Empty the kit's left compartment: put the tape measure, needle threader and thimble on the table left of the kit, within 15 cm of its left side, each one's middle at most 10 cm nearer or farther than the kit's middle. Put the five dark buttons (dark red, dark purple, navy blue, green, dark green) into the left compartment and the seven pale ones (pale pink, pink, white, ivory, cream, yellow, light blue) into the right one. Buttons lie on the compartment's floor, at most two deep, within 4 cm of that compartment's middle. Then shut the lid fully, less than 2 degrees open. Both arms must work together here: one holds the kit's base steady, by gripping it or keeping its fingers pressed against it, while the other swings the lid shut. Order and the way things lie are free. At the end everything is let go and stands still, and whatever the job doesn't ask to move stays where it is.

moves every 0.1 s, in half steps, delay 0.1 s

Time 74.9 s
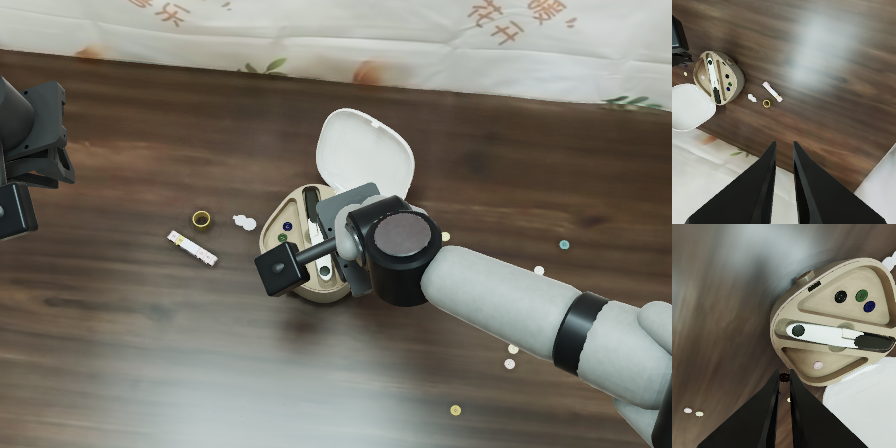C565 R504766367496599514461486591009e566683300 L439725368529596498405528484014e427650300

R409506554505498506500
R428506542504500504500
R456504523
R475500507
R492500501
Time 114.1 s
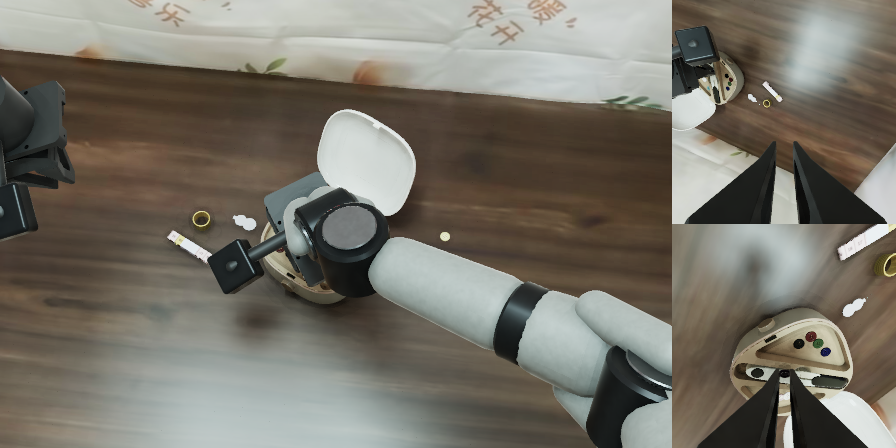C565 R494768367494598517457482589009e559685302 L439725368529596498405528484014e427650300

R488500497500508504500
R496498502
hold
hold
hold
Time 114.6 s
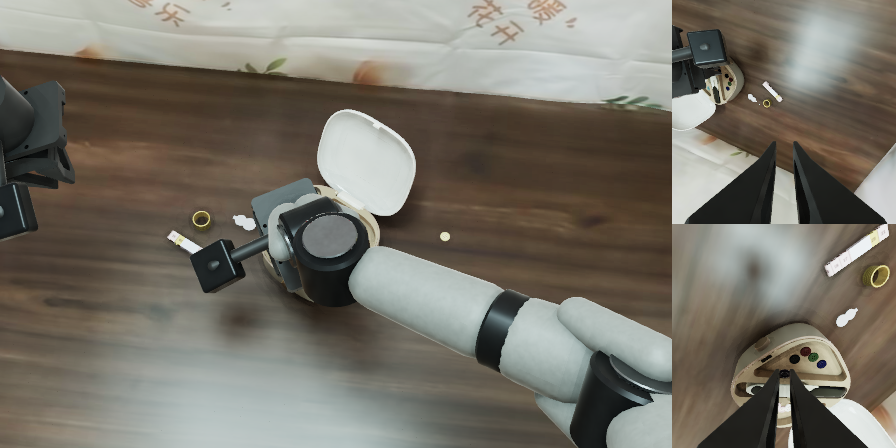C565 R492768367493598517461482590009e557687302 L439725368529596498405528484014e427650300

R498502500
R496506498
R494508497
R494508499
R500506500500500500507
R502504500500500500507
R502492500500500498505
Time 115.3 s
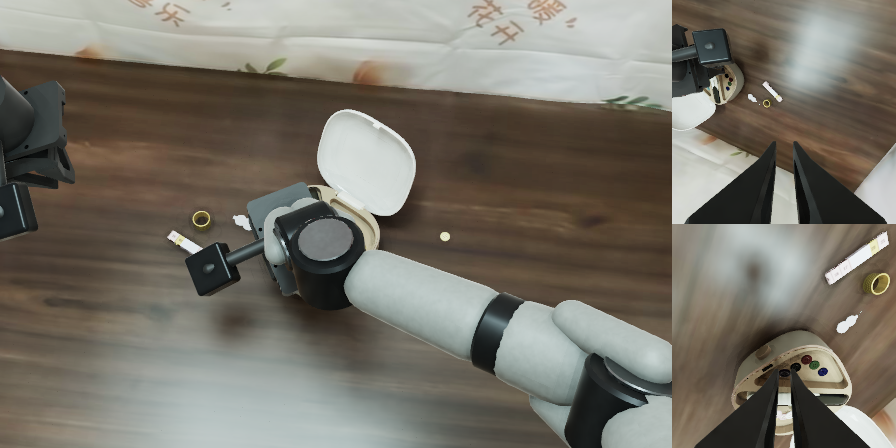C565 R491769366492598517461482590014e557687302 L439725368529596498405528484014e427650300

R502484502
R521470506502500500500
R537458508506500503500
R585462521513502505486
R618466531519504506486
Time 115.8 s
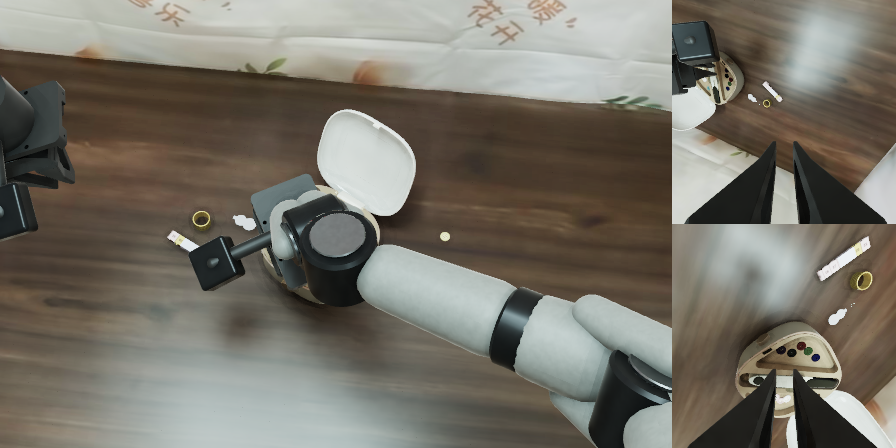C565 R496762367489597521461476589004e564684300 L439725368529596498405528484014e427650300

R641490535523504506500
R646512532523504506500
R636536525521504506500
R625552520519504506500
R588556512513502505500
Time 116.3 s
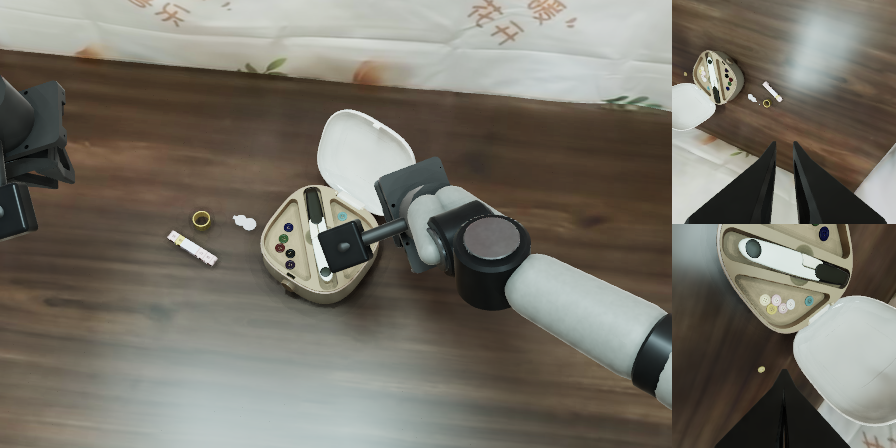C565 R526764376483590541466456583000e583683292 L439725368529596498405528484014e427650300

R567558509508502503500
R533546504
R512536499
R502518500
R494504503
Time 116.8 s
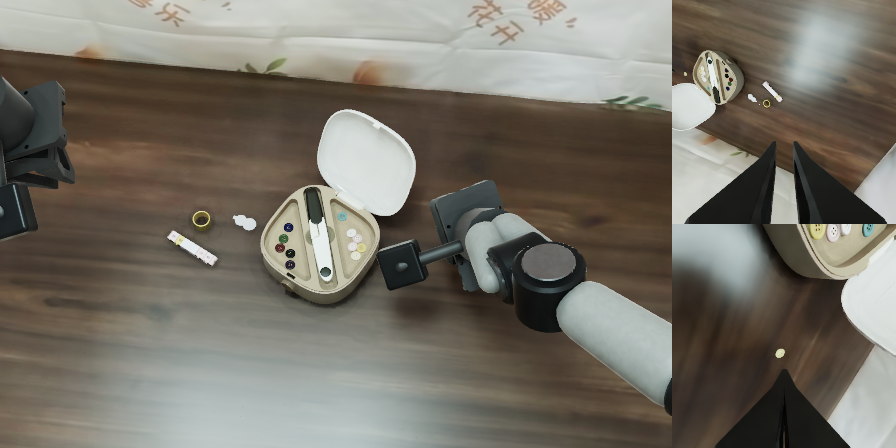C565 R535774376482588544467453582000e586687289 L439725368529596498405528484014e427650300

R496498504
hold
hold
hold
hold
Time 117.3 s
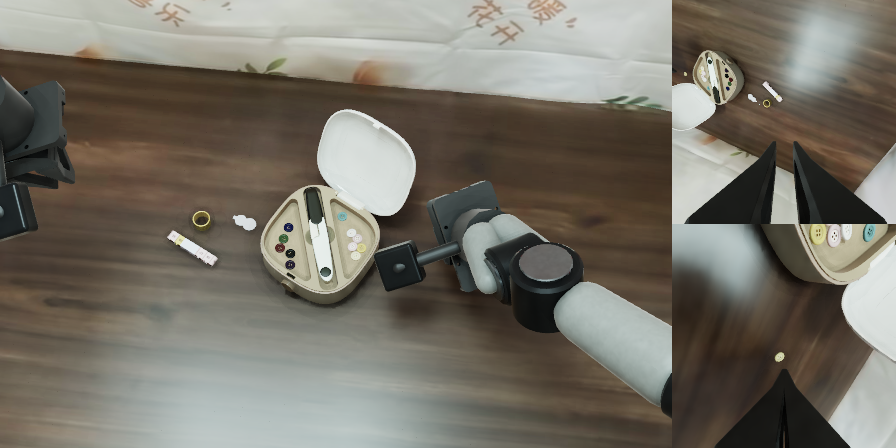C565 R535774377482588544467452581000e585688289 L439725368529596498405528484014e427650300

R498506504
R497514506
R495522509
R491530507
R492524503
R492516501
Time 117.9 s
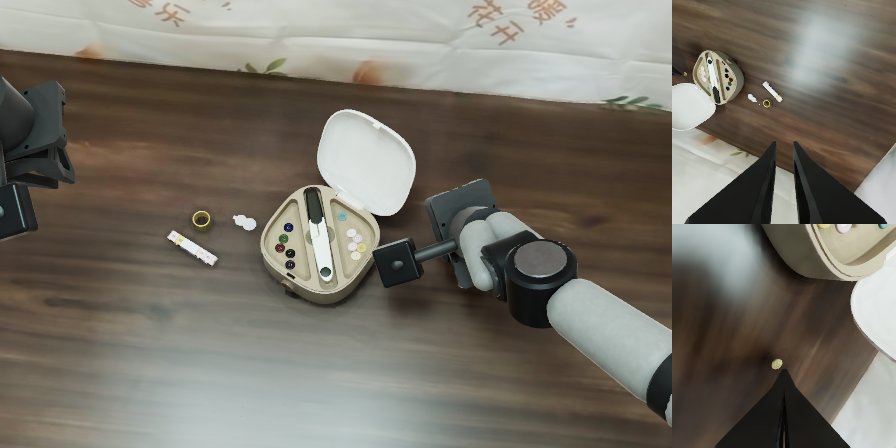C565 R535778379482588544467452581000e582691290 L439725368529596498405528484014e427650300

R496512500
R500512500
R500512498
R500510498
R498506498
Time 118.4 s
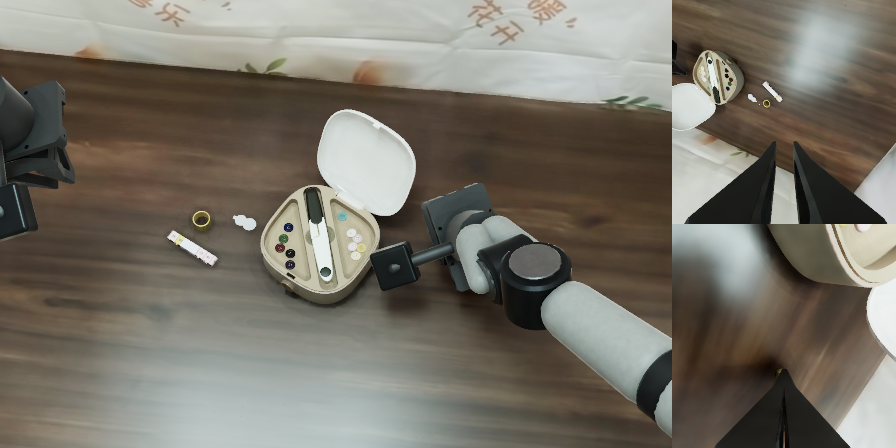C565 R534780380482588545467452581000e581692290 L439725368529596498405528484014e427650300

R500506496
R500506496
R500506496
R501506494
R501506494
R502504496
R500504496
R500504496
R506504495
R509504493
R517502490
R529504487
R537504486
